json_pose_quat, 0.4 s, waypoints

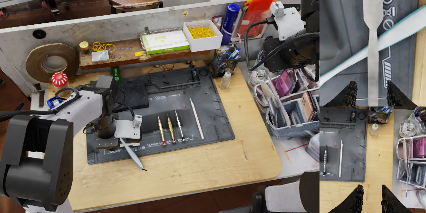R 282 -284 312, 48 0 -88, 2 -100 1, 21. L 290 124 26, 1 -5 -100, -99 13 -1, 33. Camera -105 56 813, 53 -11 -84, -19 -98 0
{"right": {"position": [0.282, -0.284, 0.312], "rotation": [0.002, 0.968, 0.009, 0.249], "gripper": 0.021}, "left": {"position": [0.290, 0.124, 0.026], "rotation": [0.015, 0.659, -0.751, 0.022], "gripper": 0.033}}

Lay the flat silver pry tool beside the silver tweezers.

{"right": {"rotation": [0.002, 0.968, 0.008, 0.249]}, "left": {"position": [0.288, 0.126, 0.017], "rotation": [0.019, 0.660, -0.751, 0.007], "gripper": 0.034}}
